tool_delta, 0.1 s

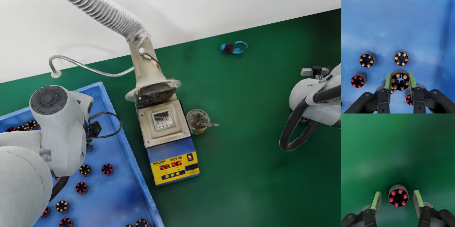R 453 871 505, -2 99 17, 100 0 8, 60. L -262 808 372, -9 98 17, 85 -1 52, 34. Camera 893, 0 86 51, 100 0 0

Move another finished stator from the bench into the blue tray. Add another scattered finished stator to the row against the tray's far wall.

R500500500500500500499 L592540545503497495466
